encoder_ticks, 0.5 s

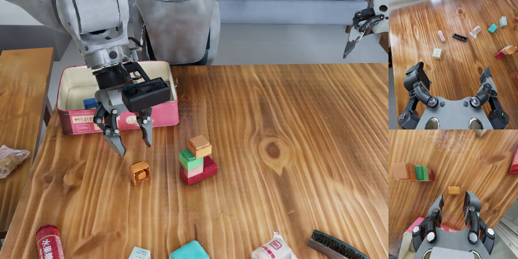R joints -49 -62 35 -94 -50 22 61, 474 -77 67, 46 23 -86, 45 -89 0, 48. L joints 83 -84 -116 -117 62 -35 -69, 457 343 215, 78 -22 -59, -29 -96 -2, 121. Camera 992 -11 524, -78 6 -63, 6 100 1
1488,1346,2452,984,1475,2298,2745,48,2997,1097,730,720,2750,1652,1261,121

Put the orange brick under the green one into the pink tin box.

1515,1313,2445,1049,1481,2263,2746,48,2997,1097,730,720,2750,1652,1261,121
